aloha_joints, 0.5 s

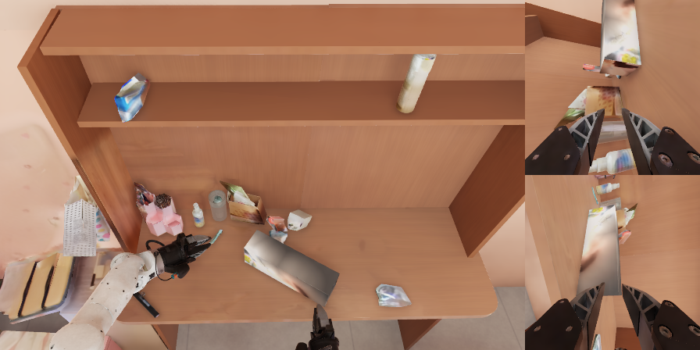R joints -105 -36 47 -126 -37 49 -23, 382 -174 94, 99 5 -16, 17 -12 98, 26. L joints 19 -50 17 -46 18 -45 27, 607 162 88, 51 -82 -27, -24 17 -96, 27. Camera -1 -2 1178, 63 -1 -78, -1 -100 1
[0.340, -0.869, 0.298, -0.810, 0.321, -0.782, 0.463, 0.34, -1.836, -0.625, 0.829, -2.208, -0.653, 0.847, -0.408, 0.33]

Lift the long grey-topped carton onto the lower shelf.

[0.374, -0.984, 0.277, -0.907, 0.233, -0.562, 0.380, 0.32, -1.893, -0.593, 1.031, -2.119, -0.547, 0.745, -0.360, 0.32]
